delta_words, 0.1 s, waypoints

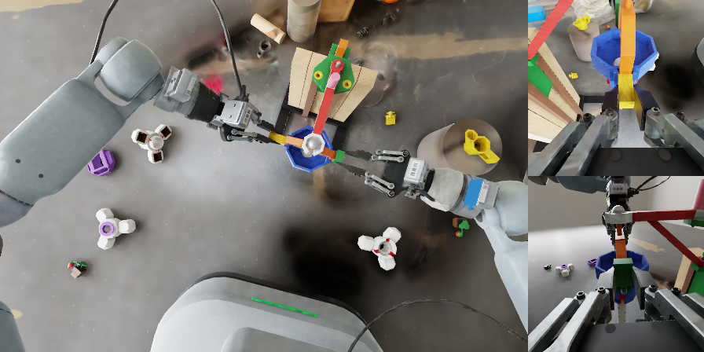R 124 604 76, -93 16 33, 33 -4 94, 21. L -5 631 121, 80 54 -27, -33 0 -95, 16. Camera 967, -5 100 7, 100 5 0

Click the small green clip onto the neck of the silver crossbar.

R down 6 tipnear 1 tipleft 1 close 20 L right 1 up 1 near 1 tipaway 0 close 16
